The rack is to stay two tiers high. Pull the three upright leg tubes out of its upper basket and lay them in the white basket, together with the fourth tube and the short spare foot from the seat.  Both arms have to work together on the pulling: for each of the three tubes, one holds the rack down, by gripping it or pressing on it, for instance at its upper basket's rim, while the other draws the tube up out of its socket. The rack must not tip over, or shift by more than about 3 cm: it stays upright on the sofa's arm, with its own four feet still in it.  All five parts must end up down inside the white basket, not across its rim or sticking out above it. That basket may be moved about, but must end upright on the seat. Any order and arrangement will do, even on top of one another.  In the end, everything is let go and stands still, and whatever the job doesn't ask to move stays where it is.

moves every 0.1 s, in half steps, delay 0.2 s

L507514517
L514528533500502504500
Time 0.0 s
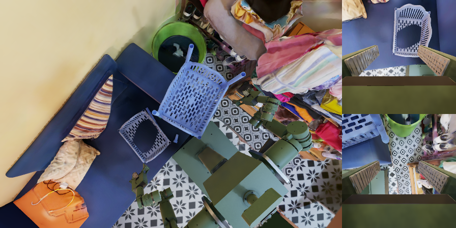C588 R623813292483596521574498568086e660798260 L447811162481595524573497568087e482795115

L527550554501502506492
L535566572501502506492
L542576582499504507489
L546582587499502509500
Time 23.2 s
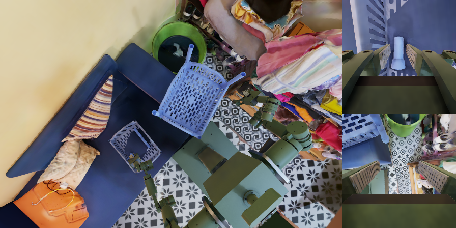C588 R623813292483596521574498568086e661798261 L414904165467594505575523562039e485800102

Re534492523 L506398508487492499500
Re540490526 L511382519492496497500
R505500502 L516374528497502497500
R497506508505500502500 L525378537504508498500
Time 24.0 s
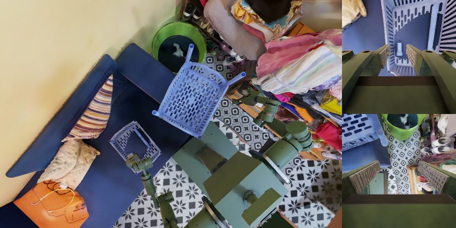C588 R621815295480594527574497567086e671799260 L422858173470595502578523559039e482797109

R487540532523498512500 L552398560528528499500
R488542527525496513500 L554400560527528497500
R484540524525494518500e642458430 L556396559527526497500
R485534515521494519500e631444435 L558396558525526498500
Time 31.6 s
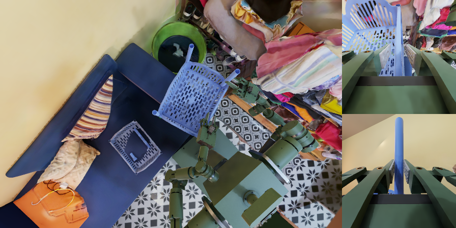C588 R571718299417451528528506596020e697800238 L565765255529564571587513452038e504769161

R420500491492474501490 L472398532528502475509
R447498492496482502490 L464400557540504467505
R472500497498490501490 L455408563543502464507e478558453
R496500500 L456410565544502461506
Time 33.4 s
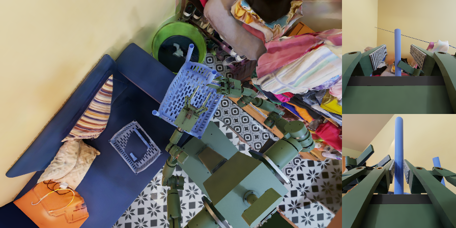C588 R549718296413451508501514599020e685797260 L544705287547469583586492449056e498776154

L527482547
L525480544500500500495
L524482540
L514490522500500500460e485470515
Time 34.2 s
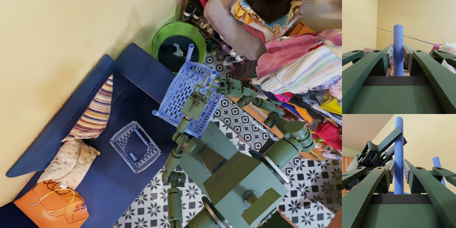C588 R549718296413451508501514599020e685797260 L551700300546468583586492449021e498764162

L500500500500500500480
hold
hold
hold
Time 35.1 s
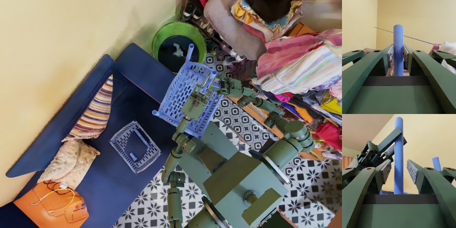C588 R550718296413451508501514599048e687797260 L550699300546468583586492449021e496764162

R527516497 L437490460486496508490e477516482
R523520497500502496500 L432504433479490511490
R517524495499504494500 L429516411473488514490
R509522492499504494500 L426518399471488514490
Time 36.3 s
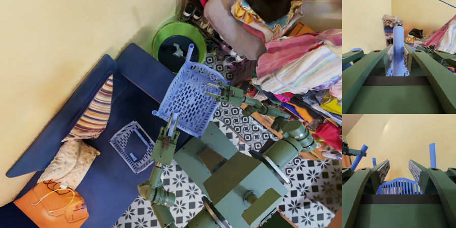C588 R548733290407472522520512597048e693796257 L504713247527535590596493474021e463753146

R463530475499510477500 L429588441476486506490
R463528475499510477500e433496537 L434598452479486502490
R464526472499508477500e422494536 L435604460482484499490e499556457
R465524474499504477500 L436610462482484499490e505560456
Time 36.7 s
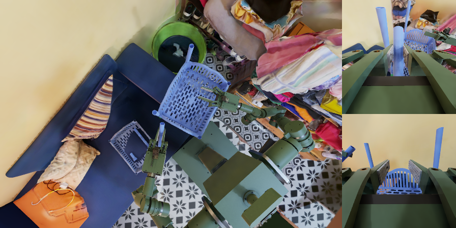C588 R540741285406491532531509595048e683794266 L488731233515551585599494486021e457756137

R466524476498502475500 L438610463483484501490
R468524477495500474500 L438612463483484501490
R467522475496498476500 L438612463482486499490
R470522480496498476500 L438612463482486499490
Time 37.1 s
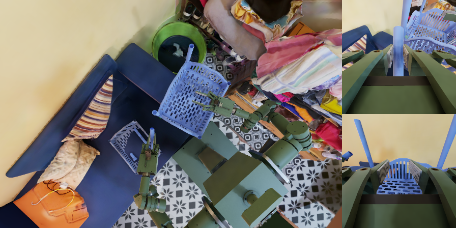C588 R533748280407512534535505594048e664790273 L473755225504562579600493500021e457768126

R472520481494496476500 L438612463483484501490
R473520483494496476500 L438612463482484499490
R473520483493494475500 L439614465482484499490e523542457
R475518482494494476500 L439614470482482499490e530542463
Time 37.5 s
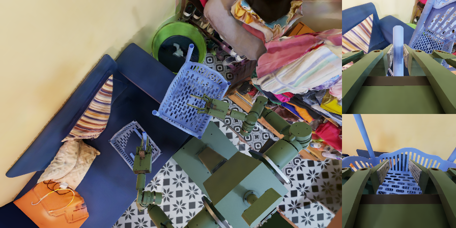C588 R527755276411532532534502594048e647782278 L460780217496572570599493513021e459778114

R476520484494496476500e432466494 L442614473483482496490
R476520484494494476500e435470486 L444616476486482497490
R475518482493494479500 L445620478485480496490
R479518487494496481500 L446620482487480495490
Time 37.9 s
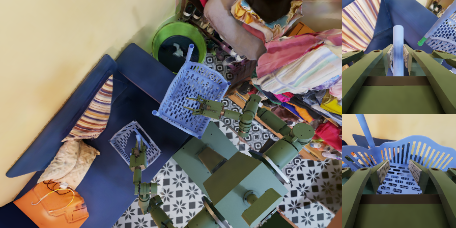C588 R522760273417549527530500595048e634775279 L448802212488579561596494526021e464785106

R482514488495496483500 L446618486489478494490
R485512491496498485500e458488474 L448620490489476494490
R488508492497498488500e462496468 L449618494489476494490
R489508490497498493500 L452620495490478491490
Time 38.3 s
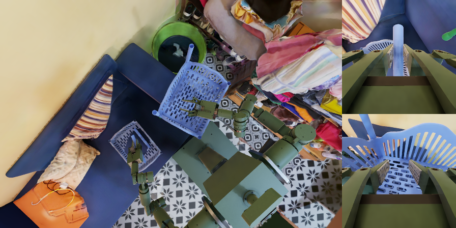C588 R518764271425562522527499596048e624768278 L435828209482584551590494542021e469790102

R491508495497498493500 L453618496491478493490
R497504497 L458622494491480495490e526512530
Re492510482 L470622496493484494490e526510530
Re492514477 L483618496494490496490
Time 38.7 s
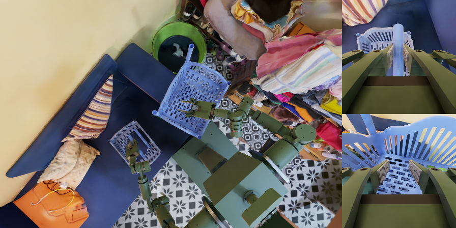C588 R516766270429567519526500597048e619767274 L424855208478589541581493558021e474793106

L489610500
L497584499
L501558497
L500528500
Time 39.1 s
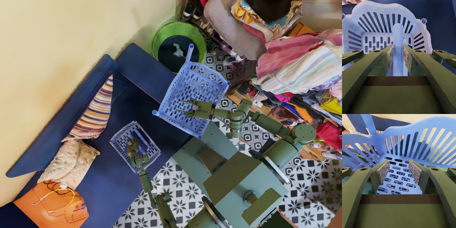C588 R516766269429567519526500597048e618768272 L420882207478590537577493563021e478794111

L500506500
hold
hold
hold
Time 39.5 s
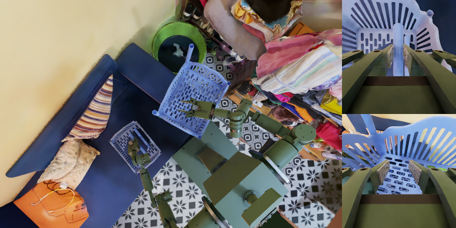C588 R516766269429567519526500597048e618768272 L420885207478591536577493563021e478794112

L500522500
L500546500
L500556500
L500558500
L502546499
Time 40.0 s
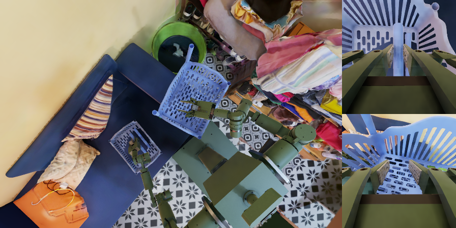C588 R516766269429567519526500597048e618768271 L420892207478590536577493563021e479794114

L502534499
L500530500
L500530500
L500518500500498500514
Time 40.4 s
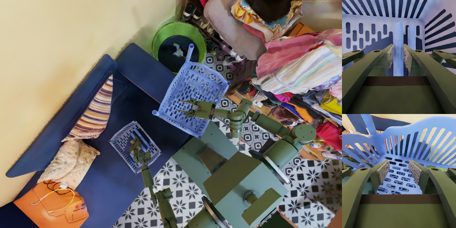C588 R516766269429567519526500597048e618768271 L420903207478590536577494563021e479792119

L499506498500498500514
L500502500500500500513
L500500500500500500505
hold
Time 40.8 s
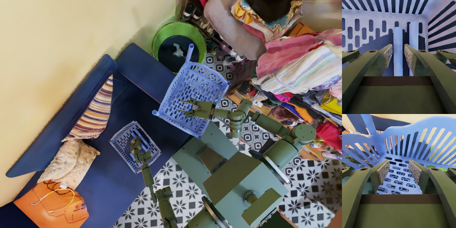C588 R516766269429567519526500597048e618768271 L420905207477590536577494564033e479791121

hold
hold
L503478501
L503456503
L505428502
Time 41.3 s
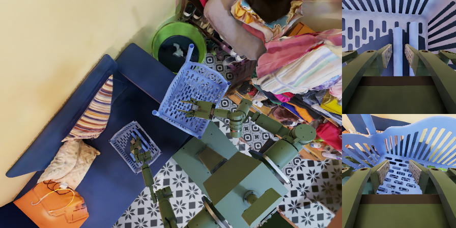C588 R516766269429567519526500597048e618768271 L420903208477590536577494564033e479792119

L508404503
L513388505504504505500
L518378507505506507500
L525380507509510507500
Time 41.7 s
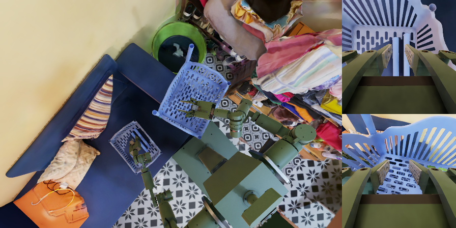C588 R516766269429567519526500597048e618768271 L422886208477590537577494563033e480795112

L526376510515516509500
L534382507518520512507
L539380509523524512508
L543384508523526514509
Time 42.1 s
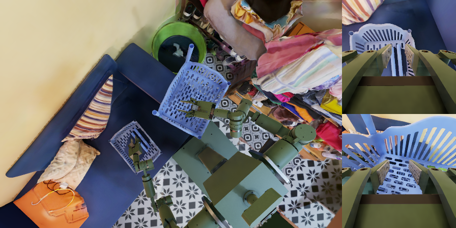C588 R516766269429567519526500597048e618768271 L427858210475585547584494555033e480797102

L542384510526528515506e502502445
L547386513527528512507
L548384514529524512506
L549386518531524511507
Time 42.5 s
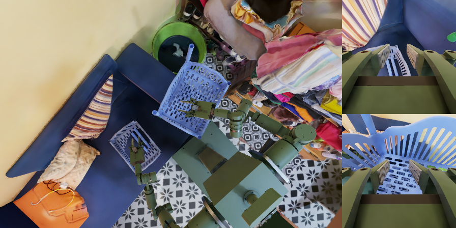C588 R516766269429567519526500597048e618768271 L437831213479571568594494535043e480798089

L551390522533522510505
L552390524534518509505
L555390526535518507500
L557392532537518504505
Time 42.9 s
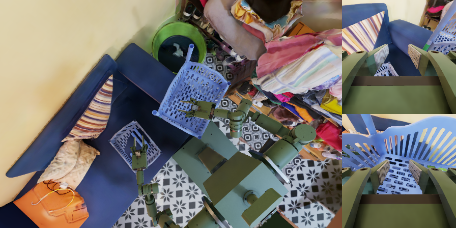C588 R516766269429567519526500597048e618768271 L448805218488549586599496516049e480797080

L556394535538516503500
L559394536539514500505e525514509
L560396537539512500500e523514518
L558394538541512500505
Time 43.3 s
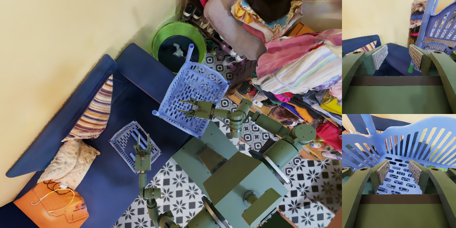C588 R516766269429567519526500597048e618768271 L461780226499521598600497502053e482797077

L560396539541514500500
L554408534535512500500
L548420530530510500500
L534442523522508501500
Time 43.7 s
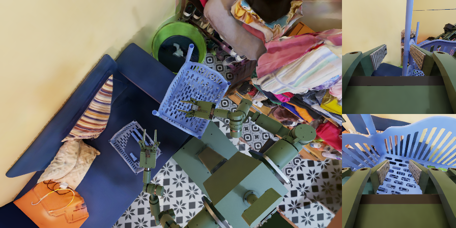C588 R516766269429567519526500597048e618768271 L474756234508489599600498491057e483799082

L523462514513506501500
L511480506506502499500
L503496501
hold
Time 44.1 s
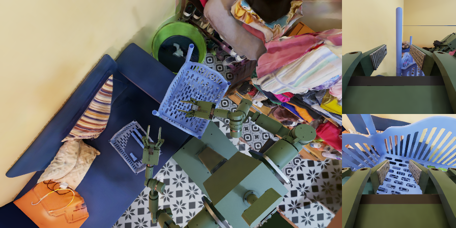C588 R516766269429567519526500597048e618768271 L480745239513475596599500486057e478797086

hold
hold
R490520502501500502469 L504492524500500500493
R478542505501500502469 L509486551501500502493
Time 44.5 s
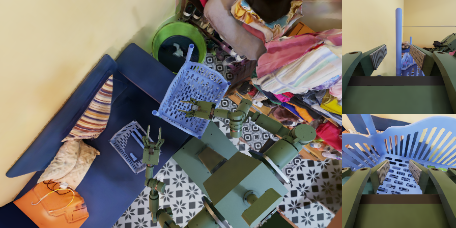C588 R516766269429567519526500597048e618769271 L480744239513474596599500486057e479798088

R485548504499500498460 L508480560503500501490
R490544502499500498480 L508478560
R494538501 L509480557500500500495
R498536501 L508480553
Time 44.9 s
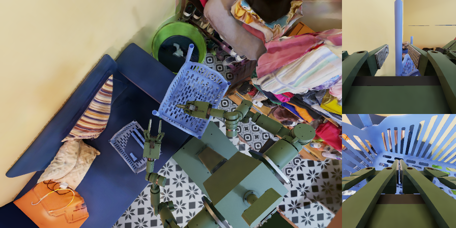C588 R513774270428567519526500597001e621773270 L482742249513474596599500486047e482799099

R501520502 L504488529500500500460
R501506502 L503494507500500500460
L501498502500500500471
L500500500502500499479
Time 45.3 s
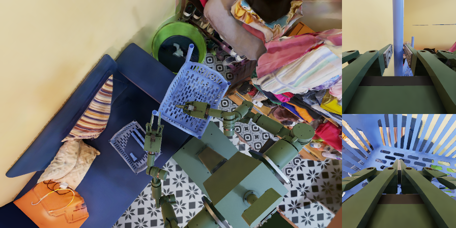C588 R512779270428567519526500597000e623776269 L483739258513474596599500486026e485798109

L500500500502500499480
L500500500500500500480
R500502500
R500504500
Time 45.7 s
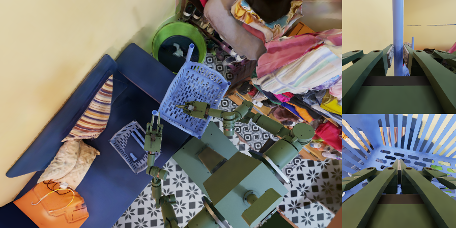C588 R512779270428567519526500597000e623776269 L483739258513474596599500486021e485798109

R500504500
R500504500
R500504500
R500506500
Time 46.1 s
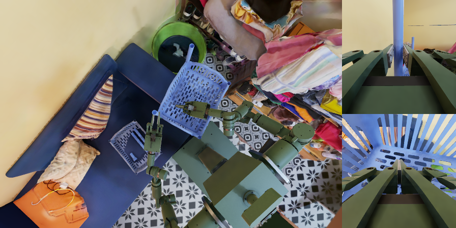C588 R512780270428567519526500597000e624776269 L483739258513474596599500486021e485798109

R500506500
R500500500
hold
hold
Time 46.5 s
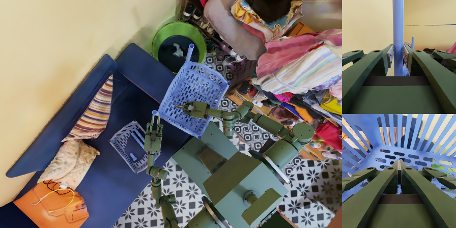C588 R512780270428567519526500597000e624777269 L483739258513474596599500486021e485798109

hold
L500486500
L500474500
L500468500
L500468500
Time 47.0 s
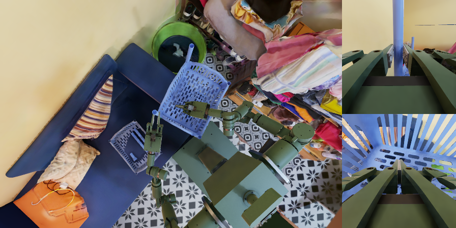C588 R512780270428567519526500597000e624777269 L483737258513474596599500486021e485798110

L497468499
L498468501
L500482500
L499496498
